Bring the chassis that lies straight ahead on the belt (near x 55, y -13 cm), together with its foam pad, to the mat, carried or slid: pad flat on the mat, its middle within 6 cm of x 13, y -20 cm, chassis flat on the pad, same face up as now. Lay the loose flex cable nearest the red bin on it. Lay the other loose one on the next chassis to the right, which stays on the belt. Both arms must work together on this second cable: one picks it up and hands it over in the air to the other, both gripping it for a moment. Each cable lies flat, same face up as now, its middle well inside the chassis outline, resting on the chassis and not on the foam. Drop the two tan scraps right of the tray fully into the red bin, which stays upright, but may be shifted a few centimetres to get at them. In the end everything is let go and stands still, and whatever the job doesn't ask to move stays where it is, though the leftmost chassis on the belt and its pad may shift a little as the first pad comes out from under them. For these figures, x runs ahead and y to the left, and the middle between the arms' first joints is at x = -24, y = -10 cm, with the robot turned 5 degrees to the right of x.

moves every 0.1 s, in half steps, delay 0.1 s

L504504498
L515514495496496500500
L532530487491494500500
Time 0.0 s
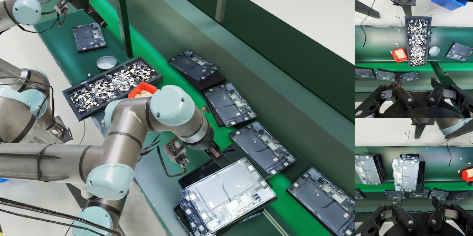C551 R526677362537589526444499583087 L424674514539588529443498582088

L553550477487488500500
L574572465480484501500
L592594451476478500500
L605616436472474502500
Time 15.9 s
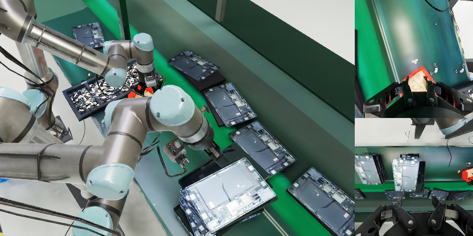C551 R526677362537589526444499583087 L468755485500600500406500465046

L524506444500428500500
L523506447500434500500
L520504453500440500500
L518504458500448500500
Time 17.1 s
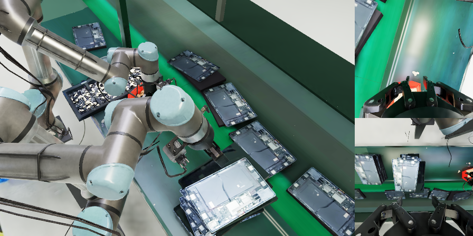C551 R526677362537589526444499583087 L473756473500600500436500423046

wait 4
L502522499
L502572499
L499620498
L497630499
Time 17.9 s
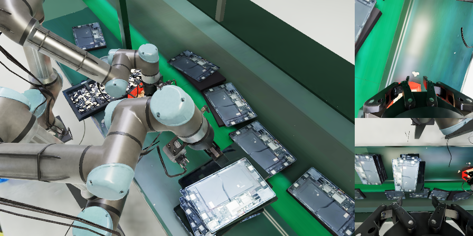C551 R526677362537589526444499583087 L473760473499600500437500423046

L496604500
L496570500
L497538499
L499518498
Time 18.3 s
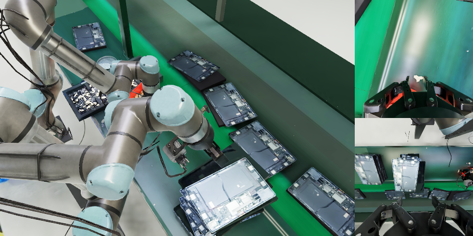C551 R526677362537589526444499583087 L473773473499600500437500423046

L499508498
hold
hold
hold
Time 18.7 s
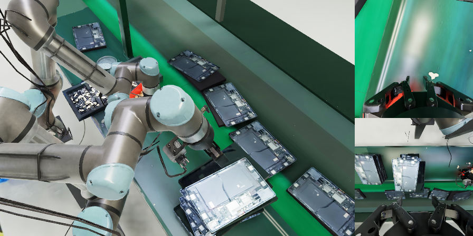C551 R526677362537589526444499583087 L473774473499600500436500423046

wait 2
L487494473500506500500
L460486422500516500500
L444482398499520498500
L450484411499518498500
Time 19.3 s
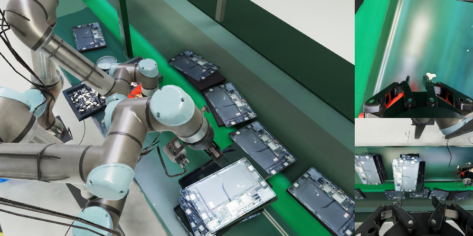C551 R526677362537589526444499583087 L470774468499600500434500425046

L463488438499512498500
L479492466500506500500
L490496483
L497496493
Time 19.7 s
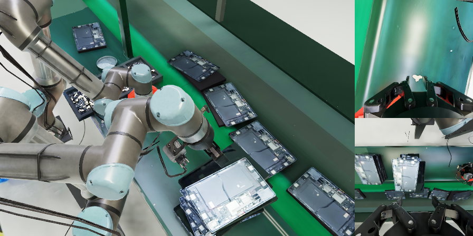C551 R526677362537589526444499583087 L466773460500600500430500428046

L496498497
hold
hold
hold
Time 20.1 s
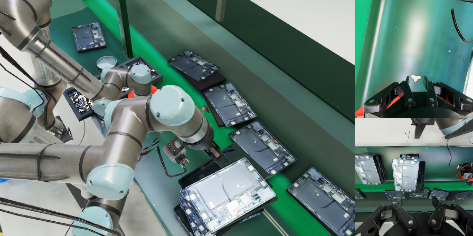C551 R526677362537589526444499583087 L465772460499600500430500428046

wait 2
L501510502
L501526502
L500534500
L500532500
L500524500
L500514500
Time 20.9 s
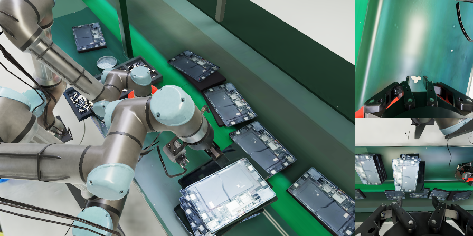C551 R526677362537589526444499583087 L465775460500600500430500428046

L500508500
L500504500
hold
hold
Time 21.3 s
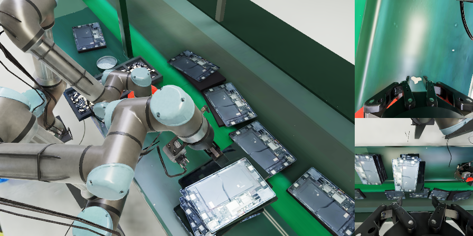C551 R526677362537589526444499583087 L465776460500600500430500428046

hold
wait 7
L500500500499500498460
L500500500499500498460
L500500500499500498460
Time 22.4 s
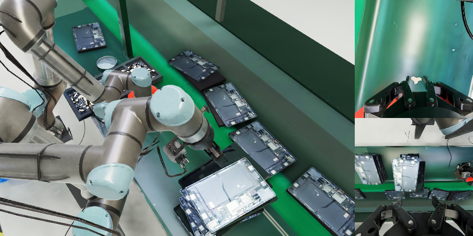C551 R526677362537589526444499583087 L465777460499600500430500428046

hold
L500482500500500500465
L500462500500500500469
L500422500500500500469
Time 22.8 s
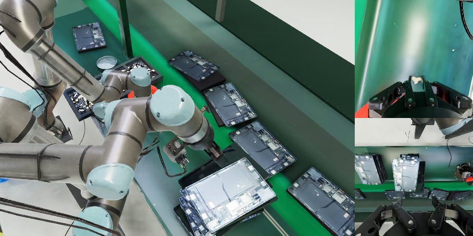C551 R526677362537589526444499583087 L465776460500600500430500428032

L502384499500500500469
L500354500
L500332500
L500322500
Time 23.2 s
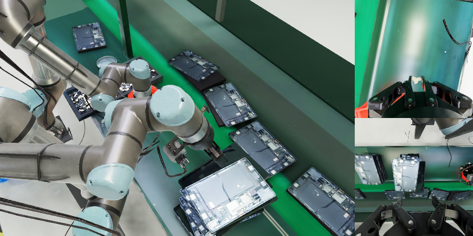C551 R526677362537589526444499583087 L465764460500600500430500428032

L498316501
L498358501
L498402501
L498444501
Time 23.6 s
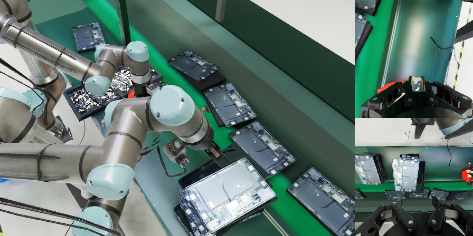C551 R526677362537589526444499583087 L465744460500600500430500428032

L498472501
L500488500
hold
L502508499
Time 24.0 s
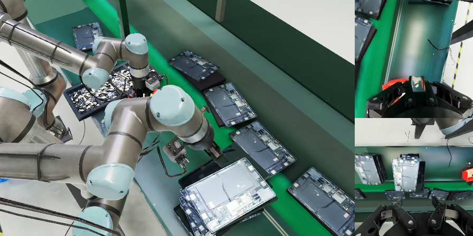C551 R526677362537589526444499583087 L465737460500600500430500428032

L502510499
L502512499
L500512500
L498510501
